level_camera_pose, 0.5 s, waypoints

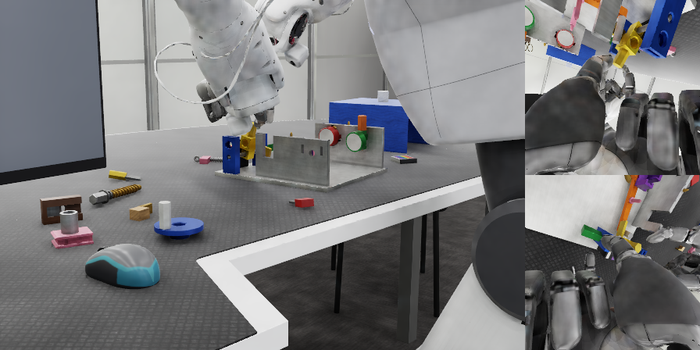R 1 156 1326, 31 91 -29, 62 -42 -66, 26, tips -51 -79 196, -48 -112 195, -28 -79 94, -8 -80 88, 11 -86 81. L -29 143 1237, 22 75 62, -78 -25 58, 29, tips -50 79 190, -48 119 191, -26 85 90, -5 87 85, 13 92 75. Camera 251, 0 20 98, 100 0 0
R500539581531591471562458434026t500500500i500500500m500500500r500500500l500500500 L493536559522575562422475558029t500500500i500500500m500500500r500500500l500500500

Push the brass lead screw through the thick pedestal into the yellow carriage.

R523511602519584449567451444029i500501500 L492534558522575562422475558032
